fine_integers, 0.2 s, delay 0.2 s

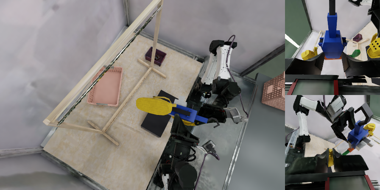R 11 18 341, 24 95 18, 66 -30 69, 14. L 114 66 426, 23 -96 13, -24 -18 -95, 62. Camera 206 209 1007, 14 -27 -95, -89 -46 0
1127,1756,34118,-8828,-15525,-20621,1362,11376,6556,42639,5237,-19814,23316,6196

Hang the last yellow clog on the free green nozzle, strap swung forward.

1720,1595,35721,-9004,-14770,-20798,0,11507,6249,41661,5396,-19986,23093,2155
